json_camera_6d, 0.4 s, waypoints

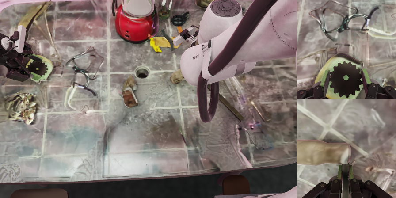R 174 -72 952, -1 40 91, 74 -61 28, 14. L -372 -103 947, 57 30 76, 9 90 -42, 66. Camera 854, 4 -42 -90
{"right": {"position": [0.174, -0.072, 0.952], "rotation": [-0.673, -0.678, 0.295, 0.740, -0.614, 0.275], "gripper": 0.014}, "left": {"position": [-0.372, -0.103, 0.947], "rotation": [0.815, -0.313, -0.487, 0.093, 0.901, -0.423], "gripper": 0.066}}

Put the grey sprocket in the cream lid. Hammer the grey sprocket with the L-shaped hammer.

{"right": {"position": [0.174, -0.071, 0.972], "rotation": [-0.650, -0.698, 0.300, 0.759, -0.576, 0.302], "gripper": 0.000}, "left": {"position": [-0.371, -0.110, 0.954], "rotation": [0.794, -0.327, -0.512, 0.096, 0.900, -0.425], "gripper": 0.026}}
